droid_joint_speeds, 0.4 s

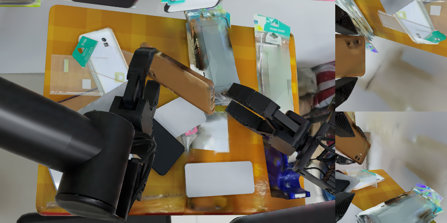R joints 44 -57 -10 -136 -120 17 -4, 336 -132 169, 60 72 -35, -10 -36 -93, 94. L joints -89 32 -121 -138 -108 -46 -78, 393 3 158, 84 -39 -38, 50 29 82, 77. Camera 154 194 903, 19 -27 -94, -6 -96 27

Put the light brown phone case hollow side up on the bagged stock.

[-0.48, 0.08, 0.43, 0.20, -0.26, 0.04, 0.07, 0.08, -0.23, -0.01, -0.51, 0.07, -0.98, 0.10, 0.32, 0.36]
